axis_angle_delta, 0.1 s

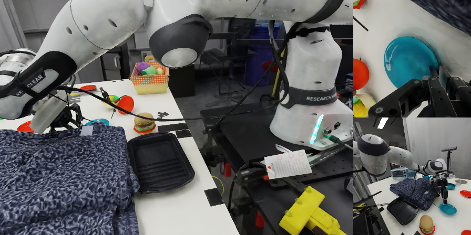R 618 -274 18, -49 -30 -82, 71 41 -57, 11. Camera 416 467 416, -16 -87 -46, -98 20 -5

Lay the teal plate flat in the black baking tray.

position: -0.7 -0.3 -0.1; rotation: 0.35 0.31 -0.89 1.1; gripper: 0.0
